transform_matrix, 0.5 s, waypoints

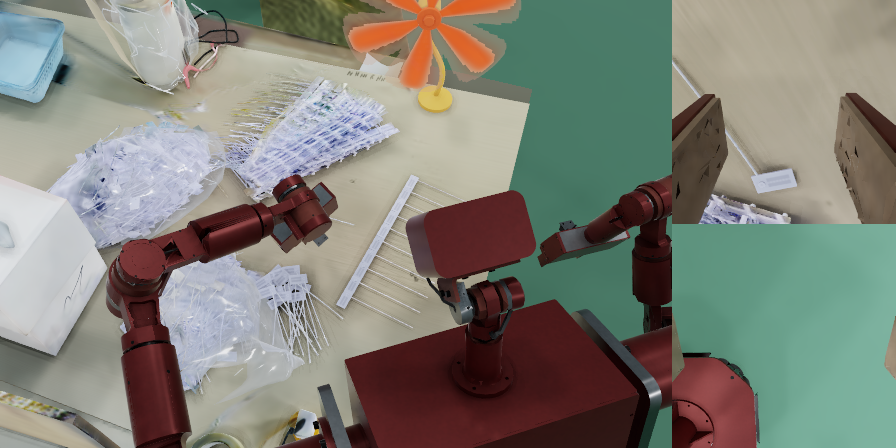R 338 -411 60, 25 2 -97, -2 -100 -3, 74. L 537 81 78, 27 -16 -95, -38 89 -26, 37. Camera -138 226 1161, 52 -16 -84, -29 -96 0
right matrix: 0.967 -0.023 0.255 0.338 -0.029 -0.999 0.023 -0.411 0.254 -0.030 -0.967 0.060; gripper: 0.074
left matrix: -0.886 -0.380 0.265 0.537 -0.429 0.888 -0.164 0.081 -0.173 -0.259 -0.950 0.078; gripper: 0.037

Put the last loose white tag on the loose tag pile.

right matrix: 0.966 -0.023 0.256 0.338 -0.030 -0.999 0.023 -0.411 0.255 -0.030 -0.966 0.060
left matrix: -0.544 -0.728 0.418 0.614 -0.823 0.560 -0.096 0.080 -0.165 -0.396 -0.903 0.055
